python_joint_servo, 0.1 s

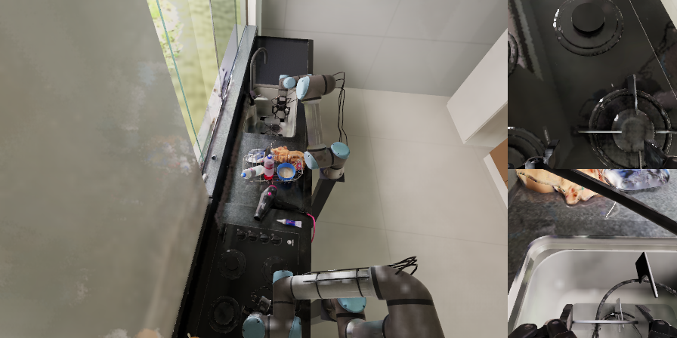R joints 22 -48 80 -86 -77 17, 384 -836 264, 0 61 -79, 100 1 1, 70. L joints 96 -94 126 -117 -102 -65, 368 515 373, -7 -21 -97, -95 33 0, 88. Camera 383 614 1640, 8 -57 -82, -99 -14 0
right.servo_j([0.382, -0.831, 1.390, -1.505, -1.341, 0.301])
right.gripper.move(0.070)
left.servo_j([1.669, -1.640, 2.202, -2.039, -1.777, -1.128])
left.gripper.move(0.088)

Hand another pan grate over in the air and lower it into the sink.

right.servo_j([0.378, -0.678, 1.425, -1.691, -1.343, 0.300])
right.gripper.move(0.030)
